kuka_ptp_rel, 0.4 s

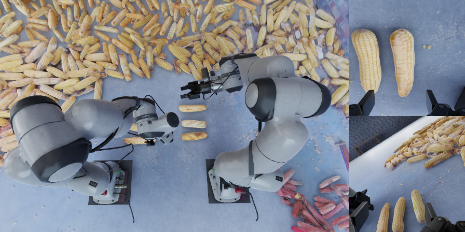R joints -16 22 15 -134 74 105 -123, 438 -91 249, -10 96 -25, 86 -4 -51, 78. L joints -22 6 -32 -154 26 132 11, 211 118 141, -1 46 -89, -100 -3 0, 72. Camera -9 -48 1165, 32 0 -95, -1 -100 0

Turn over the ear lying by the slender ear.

R: PTP_REL {A1 0.00, A2 0.00, A3 0.00, A4 0.00, A5 0.00, A6 0.08, A7 0.00}
R: GRIP(78.3)
L: PTP_REL {A1 -0.30, A2 7.42, A3 4.39, A4 -1.06, A5 10.51, A6 5.64, A7 -7.40}
L: GRIP(72.3)
